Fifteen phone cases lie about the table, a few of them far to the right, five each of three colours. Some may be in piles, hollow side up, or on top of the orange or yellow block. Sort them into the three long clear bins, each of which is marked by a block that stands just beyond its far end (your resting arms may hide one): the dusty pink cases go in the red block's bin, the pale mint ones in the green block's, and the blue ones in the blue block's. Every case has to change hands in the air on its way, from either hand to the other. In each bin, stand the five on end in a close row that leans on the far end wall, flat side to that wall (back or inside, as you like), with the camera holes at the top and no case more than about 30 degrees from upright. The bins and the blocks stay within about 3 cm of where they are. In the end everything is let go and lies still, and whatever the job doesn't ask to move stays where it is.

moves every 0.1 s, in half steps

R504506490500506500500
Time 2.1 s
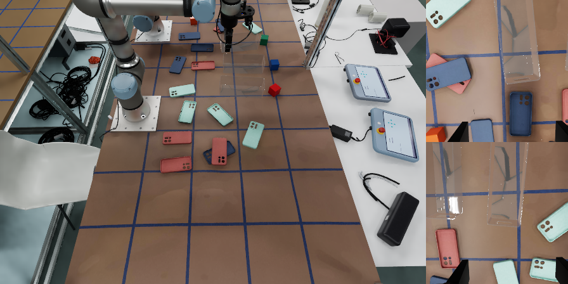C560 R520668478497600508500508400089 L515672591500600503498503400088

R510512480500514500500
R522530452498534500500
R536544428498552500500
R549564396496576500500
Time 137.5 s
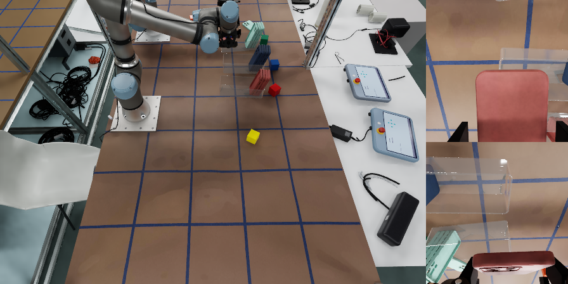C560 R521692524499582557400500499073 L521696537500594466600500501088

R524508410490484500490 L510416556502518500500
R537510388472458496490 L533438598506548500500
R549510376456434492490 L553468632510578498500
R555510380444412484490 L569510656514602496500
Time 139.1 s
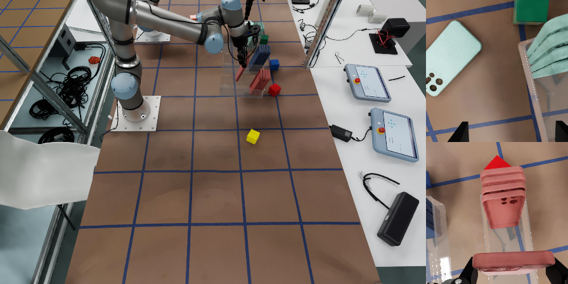C560 R546696481531595496485501401073 L557713610491600501477499403088

R510496486496482488490 L591582675494632484500
R506496492498490494490 L581574660494618486500
R502496496 L573566642494606488500
R502496498 L557552610494582492500
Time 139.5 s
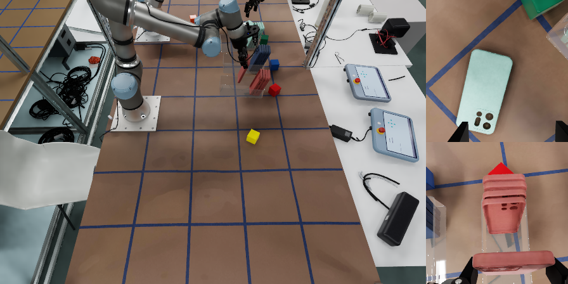C560 R547696480534594497490500400073 L567722629498600502433500426088

L542540584496562494500
L528528554496538496500
L516518532498522498500
L510512518498512500500
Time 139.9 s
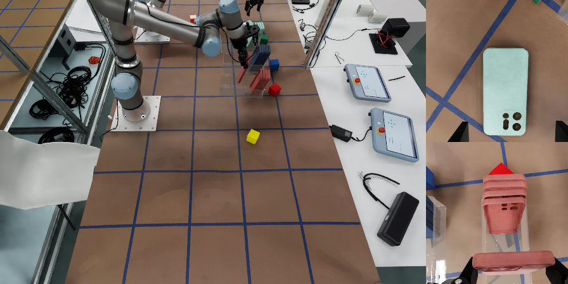C560 R547696480534594497491500400073 L571725637500600500420500441088

L504508510
L502506506
L500506504
L500504502
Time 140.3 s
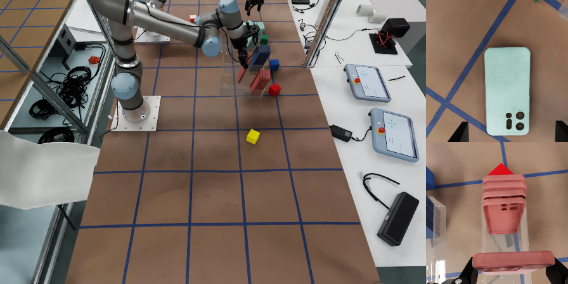C560 R547696480534594497491500400073 L572725638500600500418500442088

L500504502
L500504502
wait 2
R508512498 L502514496
R518524498 L504524490
R542554496 L512552478
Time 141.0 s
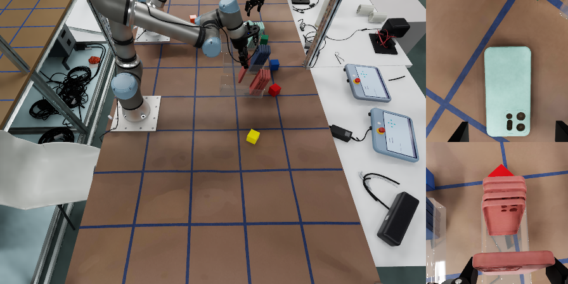C560 R548697480535594497491500400073 L572727638500600500418499442088

R564580494 L520578466
R576596494498502500490 L520596464
R580606494 L518606464
R570602494 L514600472
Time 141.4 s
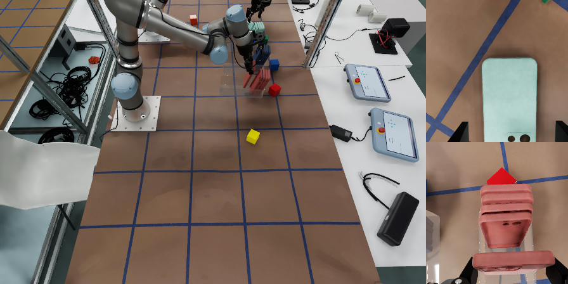C560 R556707479535594497491500400073 L574737634500600500418499442088

R558594494 L508590480
R540576496 L504570488
R528558498 L502554492
R516538498 L500534496500500500462
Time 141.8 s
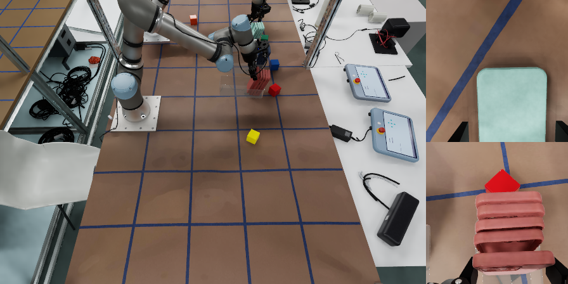C560 R562716479535594496490500400073 L575746633500600500418499442088

R510524498 L500520496500500500462
R504514498500500502516 L500510496500500500462
R502508500500500502516 L500506496
R494494500500500502516 L500490498500500500474
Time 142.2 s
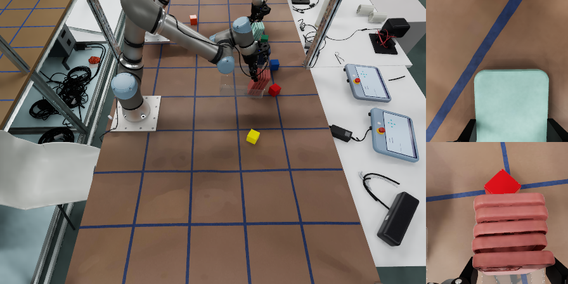C560 R563718478535594496490500401074 L575748632500600500418500442073

R484480500500500502516 L498478498500500500477
R464446504500502502514 L498438498500500500477
R444412508 L498400498500500500477
R420390536504524516500 L490356484502484500490
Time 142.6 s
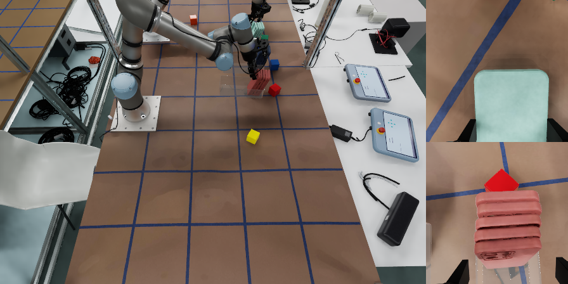C560 R559712479534594496489500401089 L575743632499600500418499442074

R404374563506542528500 L476326470504466502490
R399380597512566544500 L450336440508434506490
R399388621518584554500 L428354416510406508490
R401400639526596560500 L409384395512382512490
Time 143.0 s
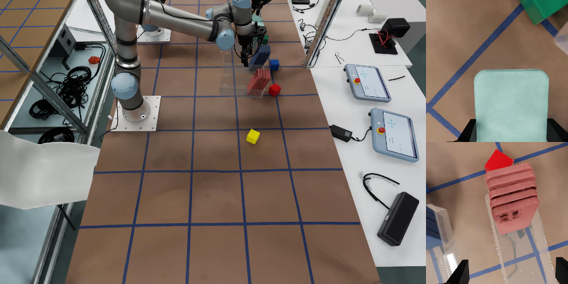C560 R549698489518598495466501406089 L570724626497600501434499425073

R403406649532604562500 L397410381510366514490
R405412655540606560500 L387428371508358518490
R407414657544608558500 L385438367506354520490
R409418661552608552500 L383442365502352520490
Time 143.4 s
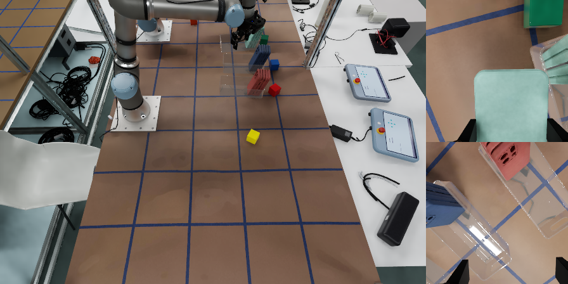C560 R537687507494599509429502430089 L557715611489599501486499401073

R411420662558608546500 L383444363500352522490
R415430666562606538500 L383446363496352520490
R419434668564604530500 L383446363494352520490
R429458656558590522500 L383446363490350518490
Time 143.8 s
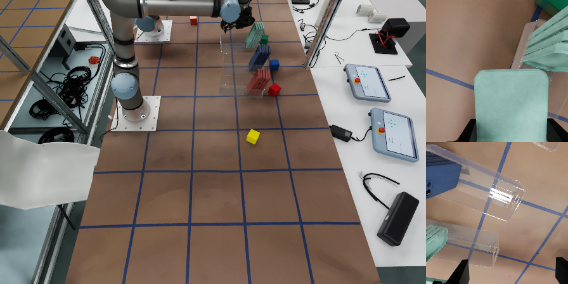C560 R528678527490592538405502468089 L544709594483598490547499411073

R437476644552578516500 L383446363486350518490
R453496612538556510500 L387448365484354514490
R466512586526538508500 L391448367482356512490
R478514554516522504500 L403454381484372508490
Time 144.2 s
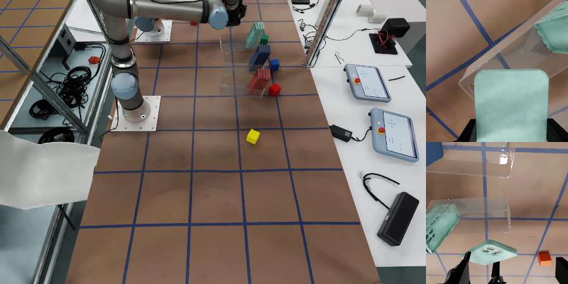C560 R522677542498583555400501495089 L531703578488596475589500455073

R486512532508512504500 L413458394484386506490
R492508518504506502500 L434468418488412504490
R494506508 L450474438490434502490
R496504504 L468482460494458500490
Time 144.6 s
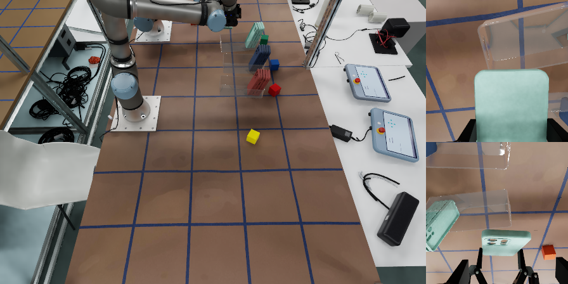C560 R521678544499582557400500499089 L522699567498594467600500494073

R498504502 L480488476496476500490
L488492488498488500490
L494496494498494500490
L496496498
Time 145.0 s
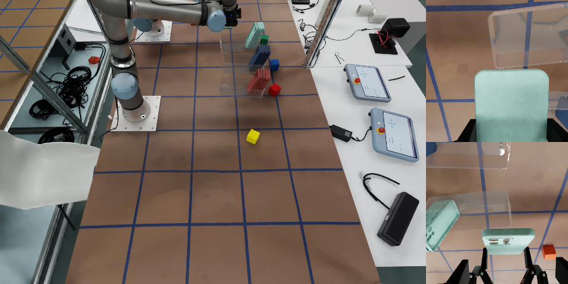C560 R521678545499582557400500499089 L520698565500594466600501501073

R498502502
R498502502
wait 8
R498510506
R498520512
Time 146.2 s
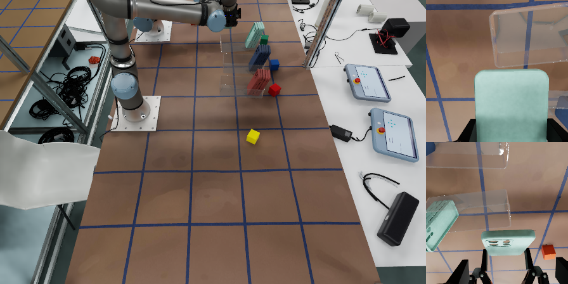C560 R521678545499582557400500499089 L520697565500594466600500502073

R498544528
R500564542
R500574546
R500576548
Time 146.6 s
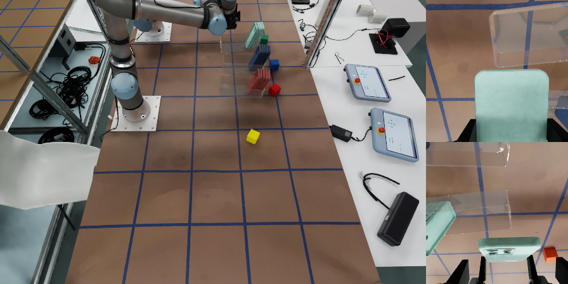C560 R520685549499582557400500499089 L520697565500594466600500502073

R500564540
R500550532500498500500
R500532520500498500462
R500518512500498500462
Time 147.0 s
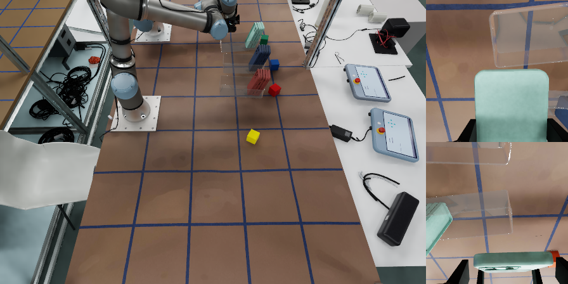C560 R520691553499582557400499498089 L520698565500594466600500502073

R500508506500500500462
R500504504
R500502502500500500476 L500500500500500500515
R500500500500500500477 L500500498500500500515
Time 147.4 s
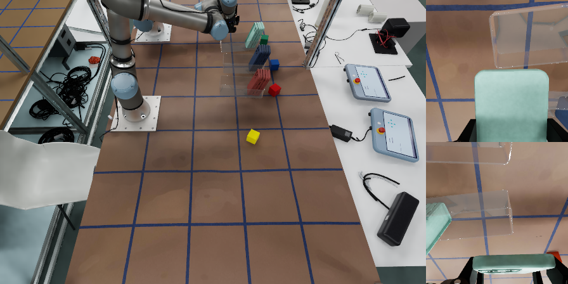C560 R520692554498582557400499498074 L520698565500594466600500502073

R504502488500500500477 L500488502500500500515
R506502474500500500477 L500476506500500500515
R520506454492486500490 L498442526500500500513
R534508436484470498490 L494414546
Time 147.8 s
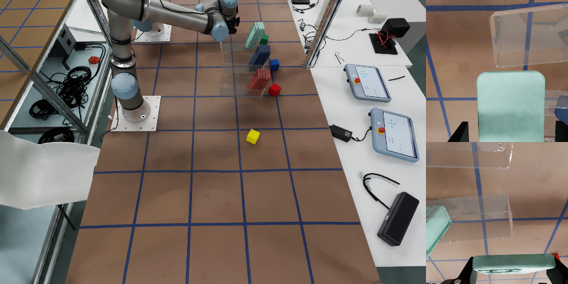C560 R521693552498582557400499498074 L520696566500594466600501502088

R548508468466440492490 L481410592
R558508504454416488490 L467416632
R562508544444396480490 L453440662
R562506574440384472490 L443462682
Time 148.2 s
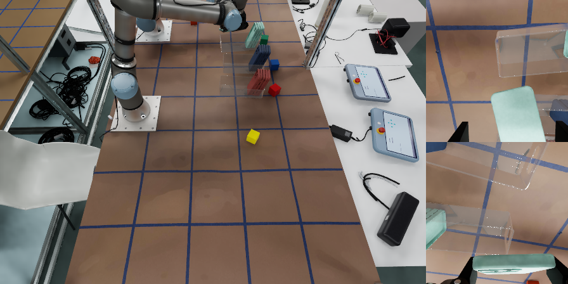C560 R528695551487591539406501467074 L517685580500594466600500502088

R563504592440376464490 L443480672
R565504602442374456490 L445492656
R567502606450372448490 L457496622
R569502610456372442490 L467498592
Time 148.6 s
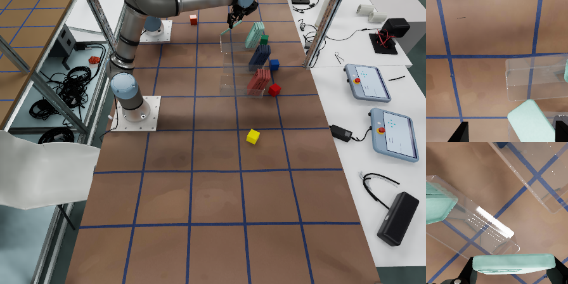C560 R535696562491599509435501424074 L511684599500594466600500502088

R569500610464376438490 L476498558
R569500610472378436490 L484500534
R563498600482392440490 L490500518
R554498588488404446490 L494500508
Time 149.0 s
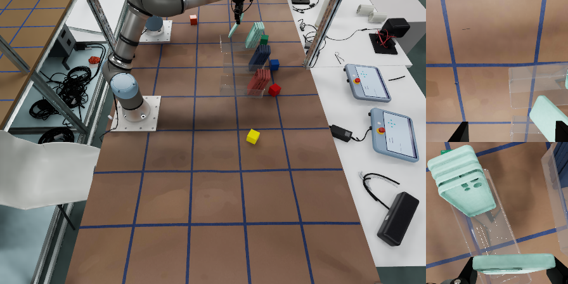C560 R543697575515599498481501402074 L509684605500594466600500502088

R542496568494426458490 L496500504
R530498550496444468490
R520498532498464478490
R512498518500480486490
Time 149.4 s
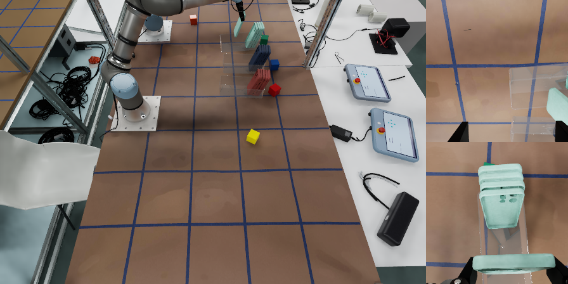C560 R547697582529596502507500400074 L509684605500594466600500502088

R506498508500490492490
R504496502500494496490
R502494500
R502492498
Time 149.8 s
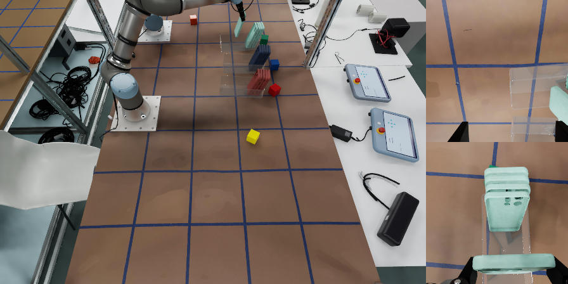C560 R548698583531595503511500401074 L509684605500594466600500502088

R502492498
R502492498
R502492498
R502494498
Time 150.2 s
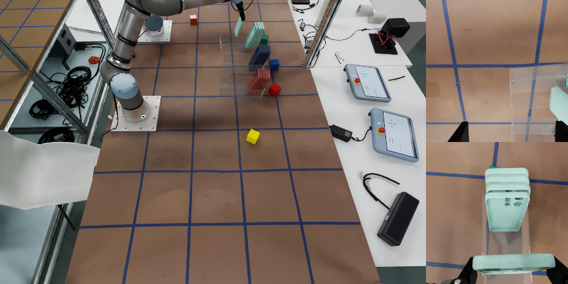C560 R548697583532595503511500401074 L509684605500594466600500502088

R502496498
hold
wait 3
R508512502
R518524504
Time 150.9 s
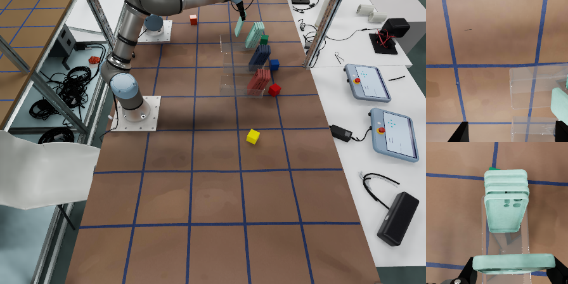C560 R548696582532595503511500401074 L509684605500594466600500502088

R544552506500502502490
R568578508
R580594508500502504490
R586604508
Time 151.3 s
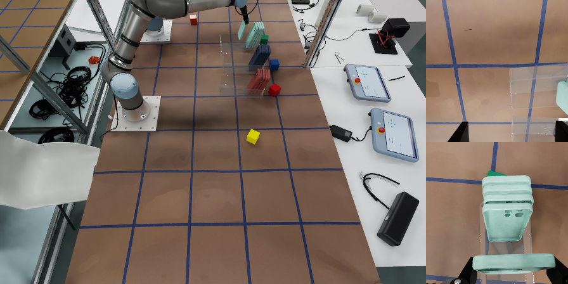C560 R555704583531595503510500401074 L509684605500594466600500502088

R574600506
R562592506
R544574504
R530558504
